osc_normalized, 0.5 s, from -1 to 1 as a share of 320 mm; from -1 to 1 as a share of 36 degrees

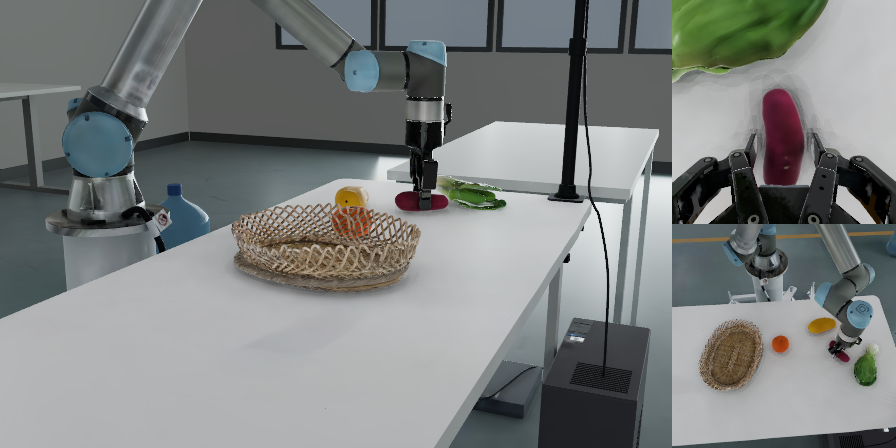R 375 511 19, -1 0 -100, 84 -54 -1, 58. Camera 1489 -601 363, -76 61 -24, 62 78 0

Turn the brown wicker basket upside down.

[-0.001, 0.001, 0.168, 0.001, -0.002, -0.008, -0.58]
